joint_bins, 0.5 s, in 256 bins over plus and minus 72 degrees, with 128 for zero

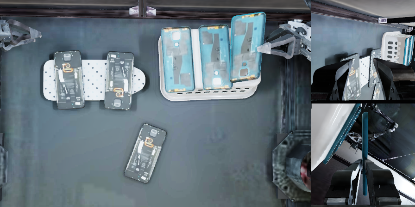R joints -94 18 33 -99 -98 94, 303 -272 182, -15 99 0, -55 -8 83, 2. L joints 84 1 38 111 -52 -148, 332 266 124, 21 -77 -61, 2 -62 79, 33. Camera 146 4 843, 3 -5 -100, 1 -100 5

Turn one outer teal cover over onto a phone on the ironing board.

163 118 109 136 162 70 0 128 128 128 128 128 128 131
